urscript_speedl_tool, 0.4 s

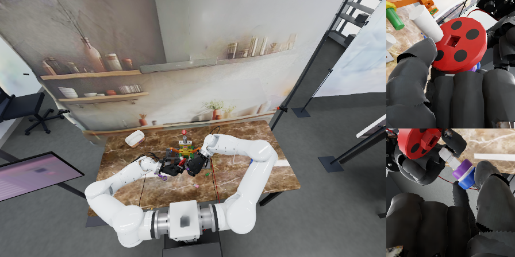R -38 989 436, -18 98 -4, 73 16 67, 23, tips 11 -124 206, 17 -159 190, -24 -127 100, -12 -128 91, 9 -120 81. L -96 1021 490, 71 16 69, 69 3 -72, 8, tips -13 136 198, -9 145 188, -28 125 101, -16 123 93, 2 118 87. Camera 1262, -2 79 62, 100 2 0

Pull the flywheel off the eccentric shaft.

speedl(in_tool([0.002, 0.000, 0.001, 0.00, 0.00, 0.00]), a=5) # right
rq_move(255) # right
set_thumb([0.000, 0.000, 0.000]) # right
set_index([0.000, 0.000, 0.000]) # right
set_middle([0.000, 0.000, 0.000]) # right
set_ring([0.000, 0.000, 0.000]) # right
set_little([0.000, 0.000, 0.000]) # right
speedl(in_tool([0.002, 0.001, 0.000, 0.00, 0.00, 0.00]), a=5) # left
rq_move(255) # left
set_thumb([0.000, 0.000, 0.000]) # left
set_index([0.000, 0.000, 0.000]) # left
set_middle([0.000, 0.000, 0.000]) # left
set_ring([0.000, 0.000, 0.000]) # left
set_little([0.000, 0.000, 0.000]) # left
